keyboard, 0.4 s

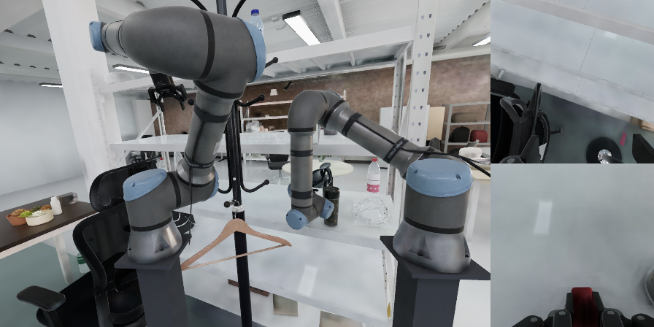R 292 548 1103, 32 72 62, 89 0 -45, 21. L -303 -34 987, 6 88 47, 99 -1 -12, 87. Camera 588, -1 21 98, 100 7 0

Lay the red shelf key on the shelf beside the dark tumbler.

R> f6 w2 x21
